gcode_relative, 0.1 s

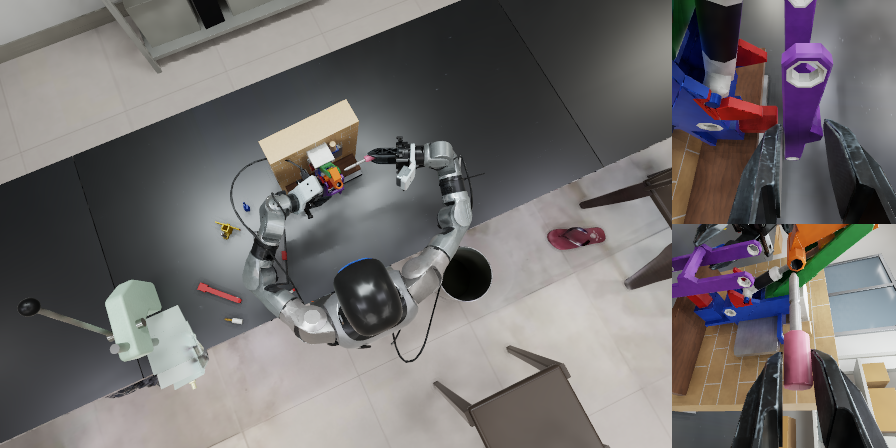R 335 -167 250, 44 89 -14, 25 3 97, 16. L 322 -27 153, 5 -83 -55, -100 -7 1, 23. Camera 17 69 1189, 20 -8 -98, -41 -91 -1

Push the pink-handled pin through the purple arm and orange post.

T1 G91 G1 X0.0 Y0.0 Z0.0 A0.0 B0.0 C0.0 S0.0
T2 G91 G1 X0.0 Y0.0 Z0.0 A0.0 B0.0 C0.0 S11.2
